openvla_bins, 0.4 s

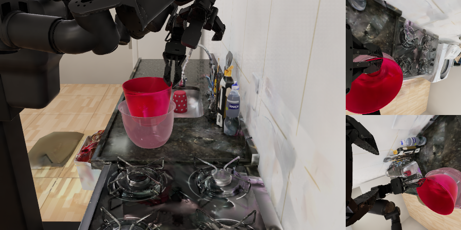R 87 -270 1107, -1 19 98, -92 -38 6, 95. L -5 -109 1207, -9 96 -27, -99 -12 -9, 5. Camera 747, 0 -91 -41

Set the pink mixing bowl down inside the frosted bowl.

128 128 128 128 128 128 255 128 149 137 128 128 128 0
